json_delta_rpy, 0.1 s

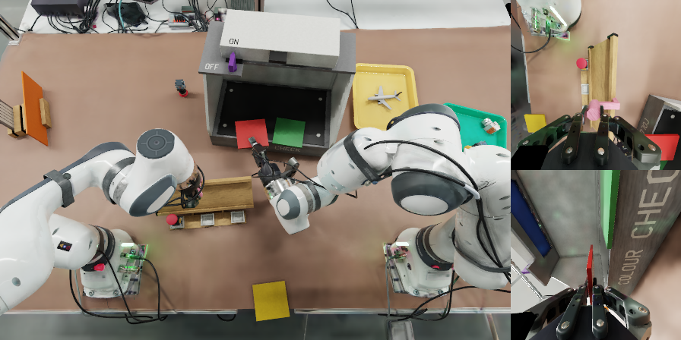R 358 38 125, 90 45 0, -1 3 -100, 7. L 150 203 208, -1 -1 -100, 100 8 -1, 26. Camera -88 16 1042, 35 1 -94, 0 -100 -1

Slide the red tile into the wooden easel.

{"right": {"position": {"x": -8.8, "y": -9.3, "z": 5.8}, "rotation": {"roll": 1.3, "pitch": 1.7, "yaw": -2.0}, "grip": 0.00}, "left": {"grip": 0.00}}
